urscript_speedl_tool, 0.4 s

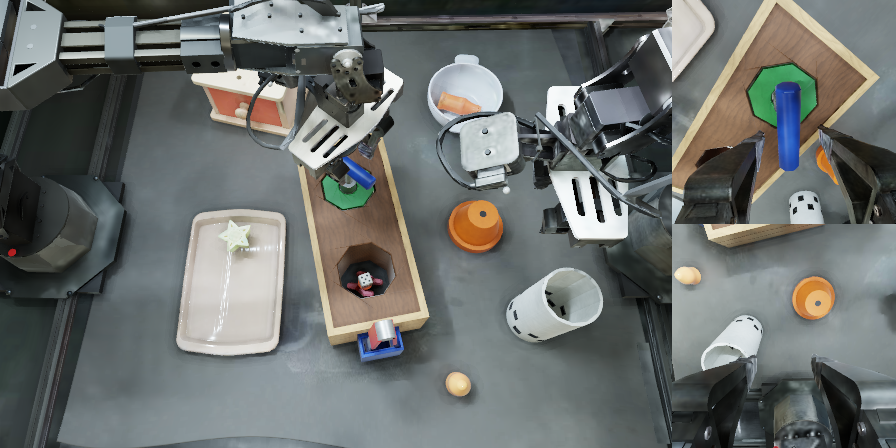R 210 473 206, -2 100 1, 2 -1 100, 44. L 4 545 299, 1 100 1, 67 -1 75, 42. Camera 696, -3 93 37, 100 4 0

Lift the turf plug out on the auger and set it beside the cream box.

speedl(in_tool([-0.001, 0.000, 0.000, 0.00, 0.00, 0.00]), a=5) # right
rq_move(61) # right
speedl(in_tool([-0.002, -0.001, 0.018, 0.01, 0.01, 0.00]), a=5) # left
rq_move(72) # left
